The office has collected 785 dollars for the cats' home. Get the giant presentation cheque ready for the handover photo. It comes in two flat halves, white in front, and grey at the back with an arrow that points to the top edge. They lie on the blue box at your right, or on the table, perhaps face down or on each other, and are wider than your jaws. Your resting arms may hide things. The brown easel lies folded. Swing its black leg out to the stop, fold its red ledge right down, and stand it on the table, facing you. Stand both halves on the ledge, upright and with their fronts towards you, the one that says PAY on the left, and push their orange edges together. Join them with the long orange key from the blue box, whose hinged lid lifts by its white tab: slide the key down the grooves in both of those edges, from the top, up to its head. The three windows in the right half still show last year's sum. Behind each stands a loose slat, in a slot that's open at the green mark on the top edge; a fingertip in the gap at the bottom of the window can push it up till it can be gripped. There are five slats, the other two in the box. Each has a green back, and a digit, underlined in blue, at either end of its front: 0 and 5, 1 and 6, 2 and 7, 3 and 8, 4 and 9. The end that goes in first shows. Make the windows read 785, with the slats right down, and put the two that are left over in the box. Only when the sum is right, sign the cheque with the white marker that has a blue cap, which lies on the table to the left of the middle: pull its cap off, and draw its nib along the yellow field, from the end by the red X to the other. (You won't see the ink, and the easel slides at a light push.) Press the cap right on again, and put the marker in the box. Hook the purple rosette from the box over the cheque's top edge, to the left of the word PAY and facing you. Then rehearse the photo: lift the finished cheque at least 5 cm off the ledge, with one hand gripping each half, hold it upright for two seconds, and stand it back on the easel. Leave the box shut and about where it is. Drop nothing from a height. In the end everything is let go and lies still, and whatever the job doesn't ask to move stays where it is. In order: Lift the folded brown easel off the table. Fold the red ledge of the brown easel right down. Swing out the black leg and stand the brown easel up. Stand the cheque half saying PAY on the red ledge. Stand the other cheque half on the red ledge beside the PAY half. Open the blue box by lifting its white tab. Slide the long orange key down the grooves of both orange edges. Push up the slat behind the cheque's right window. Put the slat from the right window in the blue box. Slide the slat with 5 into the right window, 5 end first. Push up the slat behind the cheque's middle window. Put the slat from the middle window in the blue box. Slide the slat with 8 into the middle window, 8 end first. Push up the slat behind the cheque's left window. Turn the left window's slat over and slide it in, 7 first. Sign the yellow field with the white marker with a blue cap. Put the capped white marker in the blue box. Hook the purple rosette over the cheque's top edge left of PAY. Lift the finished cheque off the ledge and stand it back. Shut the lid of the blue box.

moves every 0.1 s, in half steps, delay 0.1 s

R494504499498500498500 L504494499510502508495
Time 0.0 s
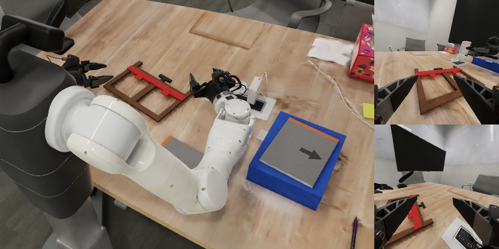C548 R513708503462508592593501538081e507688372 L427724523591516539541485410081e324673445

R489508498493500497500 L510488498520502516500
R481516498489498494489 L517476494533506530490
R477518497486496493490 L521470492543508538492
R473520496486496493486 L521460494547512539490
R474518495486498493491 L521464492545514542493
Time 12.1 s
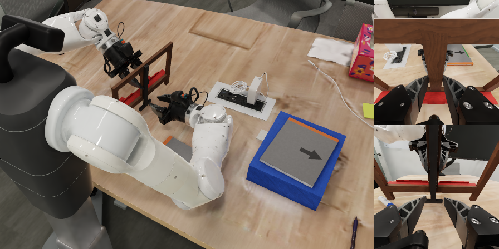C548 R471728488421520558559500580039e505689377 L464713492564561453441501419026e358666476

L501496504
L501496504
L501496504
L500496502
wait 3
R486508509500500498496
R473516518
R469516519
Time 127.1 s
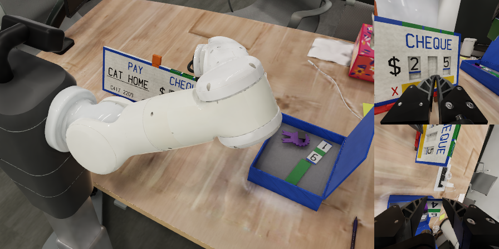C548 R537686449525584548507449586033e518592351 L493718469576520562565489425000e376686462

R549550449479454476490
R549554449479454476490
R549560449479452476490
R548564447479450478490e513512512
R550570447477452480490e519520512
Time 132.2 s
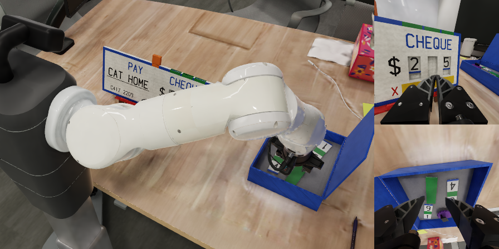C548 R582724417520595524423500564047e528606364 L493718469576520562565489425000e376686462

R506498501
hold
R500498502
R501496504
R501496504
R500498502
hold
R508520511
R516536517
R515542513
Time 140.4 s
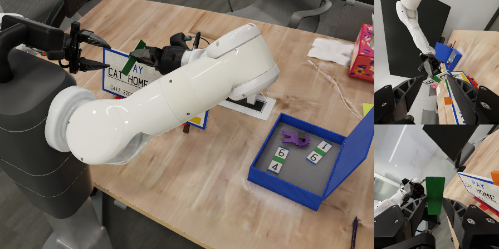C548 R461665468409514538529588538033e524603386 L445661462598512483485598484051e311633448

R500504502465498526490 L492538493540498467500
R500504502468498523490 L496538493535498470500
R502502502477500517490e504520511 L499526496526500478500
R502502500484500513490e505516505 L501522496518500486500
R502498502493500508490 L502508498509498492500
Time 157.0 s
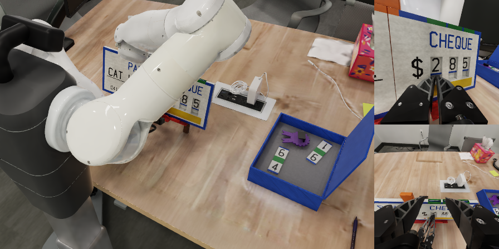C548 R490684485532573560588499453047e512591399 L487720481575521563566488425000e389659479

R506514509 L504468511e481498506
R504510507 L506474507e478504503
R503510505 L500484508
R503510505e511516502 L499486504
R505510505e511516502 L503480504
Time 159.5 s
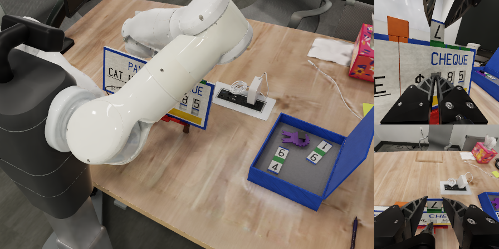C548 R494681491532574559589499454033e513593399 L484708478576518562565477427000e378659481

R511420524 L440464506456490464500
R511420524507504505490e511496475 L439458519456490464514
R509420525510506510490e519506474 L440456517458492464506e389506478
R503446516522512528490 L445452522457490462505e389512466
R500470508533518540490 L443464522454488465500
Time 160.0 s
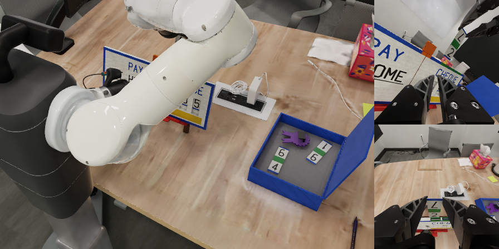C548 R496662497528571564586511450033e517593392 L471696480579515560552431450004e356661477

R500488498533520548490 L455460522454490465509
R497492496531518549490 L464454524455492462508e419508456
R497496496529518551490e549572451 L473452528457492462510e426518450
R497500496527516552490e545580452 L477466525454494465507
R497504495524514554490 L489466525454496465510
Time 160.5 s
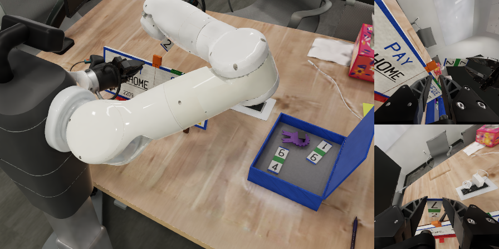C548 R495659498511559580562559448033e527606380 L465683486580512559524404488019e338663468

R496506493522512557490 L496460529454496465507
R499506494519510551490 L502456528454496465516
R501508494516510546490 L506454529456496464513e492534471
R499506496511506534490e509544474 L509458525458498466516e500542469
R501506496507504525490e506534480 L508468521459498468510
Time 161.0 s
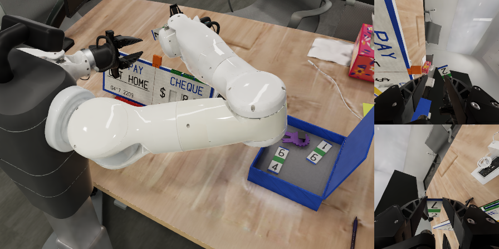C548 R494660497495546589527586457033e532619370 L465671495581509557491404528041e333667462

R500504498503502514490 L507478515471498478510
L506482511480500484506
L507490503490500492500e510532480
L504496499e508528482
L503504493
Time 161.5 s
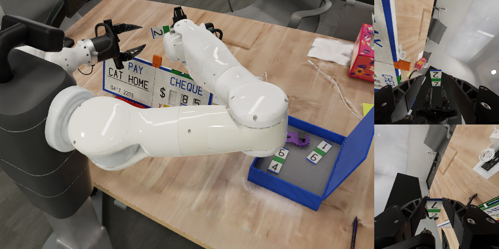C548 R494660497493544590521588458033e533622368 L466667498582508557480411541051e335673459

L501502496
L502498498
L504498497
L504498497
L503498495
L502498498
hold
L501498496
L501498496
L502498498
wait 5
L516500509
L526500517500498500500
L526496519500496500500e542538495
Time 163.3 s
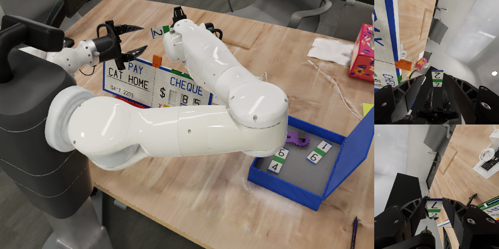C548 R494660497493544589521588458033e533622368 L468668499581509558480411542051e337676458

L524496515e539540490
L519500510498498498494
L516502509498498498494
L514500509
L514502507e523520491
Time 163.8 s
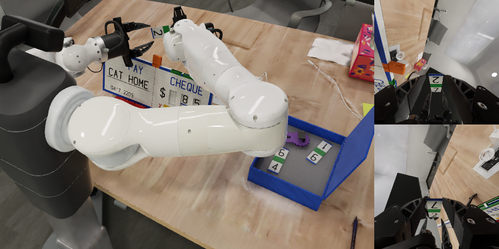C548 R494660497493544589521588458033e533622368 L473667503580509559479411541046e344682457

L514500507e522522489
L513502505
L509502504500500500460
L504500501500500500460
L502500500500500500467
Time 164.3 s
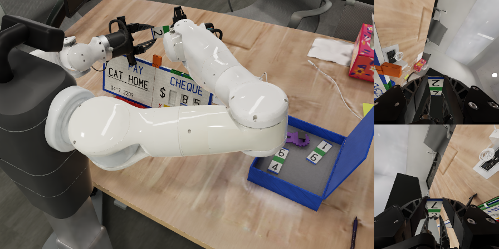C548 R494660497493544589521588458033e533622368 L475667504580509559479411541033e347684457

L502500498500500500467
L502500498500500500467
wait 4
R500500500500500500516
R500500500500500500516
R500500500500500500513
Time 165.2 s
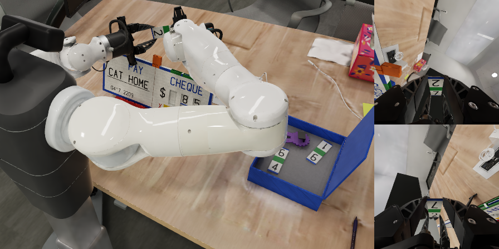C548 R494660497493544589521588458046e533622368 L475668504580509559479411542033e347684457

hold
hold
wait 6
R507490476
R515480454
R537480431499492486500
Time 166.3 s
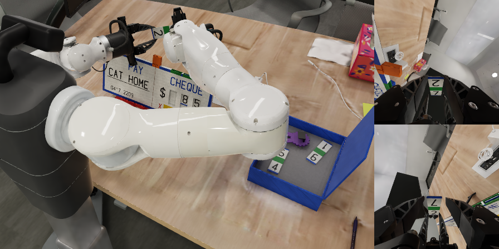C548 R495659490492545589524587458048e532624361 L475668504580509559479411541033e348684457

R548488418498480470500
R554504434498476462500 L504498499504500507490
R549516451500472459500 L505494497510498516490e514492518
R543526460497470458500 L513486493521498532490e526468548
R546526464498470460500 L520480488528500545490
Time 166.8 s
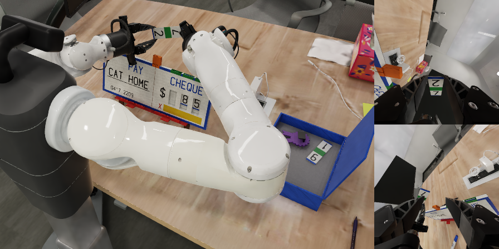C548 R504661476486551585560572466048e529628346 L476669503578516561492407536033e351679462

R540526467498468460500 L522466489531504549490
R540528467500468459500 L520456496533504548490
R537530470500466461500 L520456498533504548490e561416567
R537534472500466463500 L522458497533506548490e568426551
R535538474500464463500 L529470490527512550490
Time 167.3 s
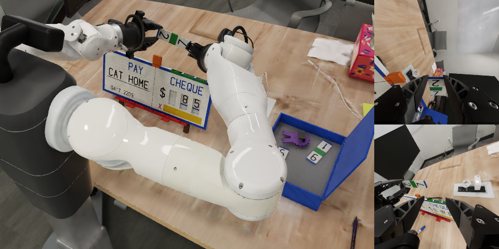C548 R512669469479558579590543493048e527631340 L480664500567536564538408511033e363661479

R534540475500464463500 L529474492525514550490
R532542477500464463495 L528472496527514550490
R530542477501462465495 L530476496525516550490
R527538482502464469495 L530482496521518551490
R523536485503468473500 L530488496518518549490
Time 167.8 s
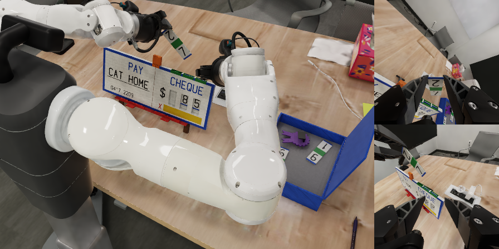C548 R519678463472565571596511527043e527632340 L486662498555554564577438487033e379642485

R516528488502476479500 L532492495517520550490e559414498
R512520491501484485500 L532496495515522550490e558410492
R507508496501492494500 L531486504517524550490
R505504497 L531492502513526550490
L528504496509524545490
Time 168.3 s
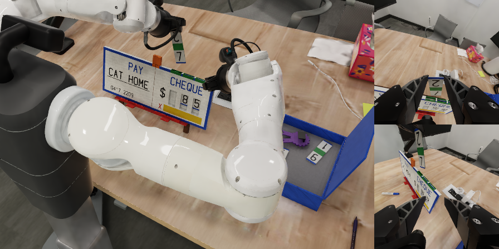C548 R521682461470567568592500540042e528632340 L492663498539569561591482463033e393626483

L523510495506522540490e546440474
L513518493503512522490e523444481
L504508499505502505490
L500508498
L502506498
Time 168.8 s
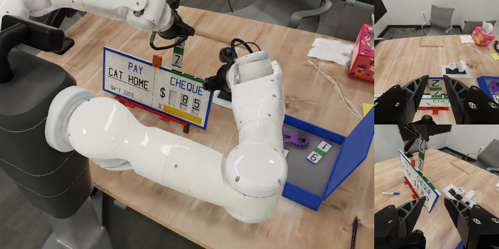C548 R521682461470567568592500540042e528632340 L495666497532573560589500454033e400618480

hold
hold
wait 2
L500506500
L500508498
L499512496e499474494
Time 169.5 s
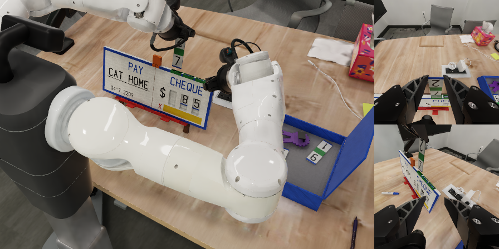C548 R521682461470567568592500540042e527632340 L495667497532573560589499454033e400617480

L501514494e500464490
L502500498
L501502496
L499512494e500474492
L497512495e500466490
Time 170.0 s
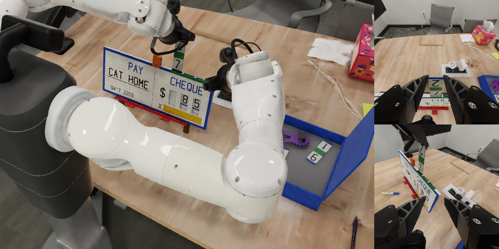C548 R521682461470567568592500540042e527632340 L495671495532574559589499454033e400613478

L498502498
L499506496
L499510496
L499506496e501484494
Le501482494
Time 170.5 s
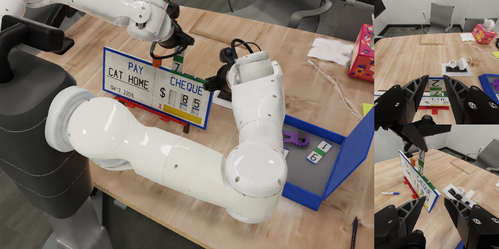C548 R521682461470567568592500540042e527632340 L494673495532574560589499454033e401610477

L500494500
hold
hold
hold
L499512496
L499522494
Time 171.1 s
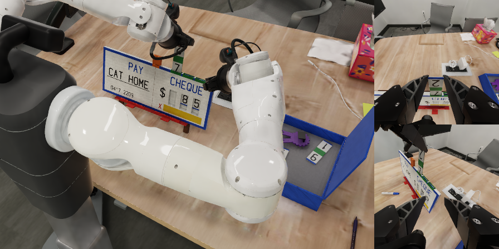C548 R521682461470567568592500540042e527632340 L494673494532573560589499454033e401608476

L496540489
L493552485
L490558484e510506498
L492556483e511504496
L493546485
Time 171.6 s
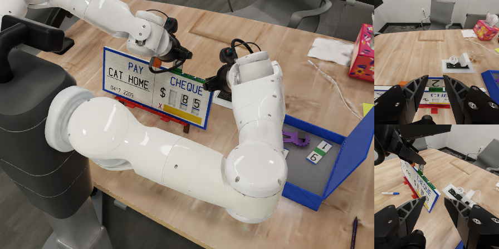C548 R521682461470567568592500540042e527632340 L493684491532573560589499454033e403611477

L493546485
L496536489
L496526491
L499514494
L500508498e503494495
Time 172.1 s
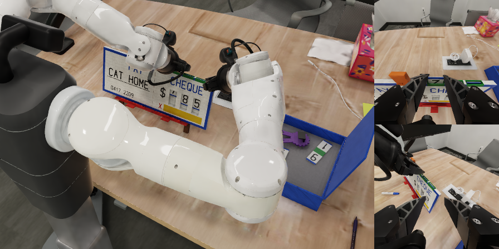C548 R521682461470567568592500540042e527632340 L492692489532573560589499454033e405613476

Le503492495
hold
hold
hold
L500498500502500498514
L500498500502500498512
